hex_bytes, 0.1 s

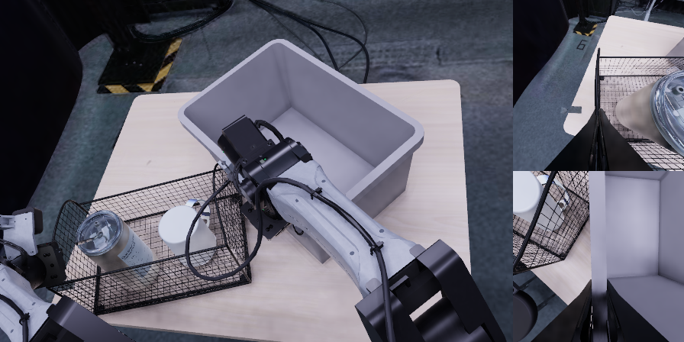R -143 699 423, -18 92 34, 78 -8 62, 16. L -562 716 408, -9 72 69, 99 0 12, 3. Camera 868, -21 79 58, 97 25 0

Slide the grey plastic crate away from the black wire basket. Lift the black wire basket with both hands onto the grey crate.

82C7B180A7BD7D888AFFF7F37FE80C7F47F3815FFF
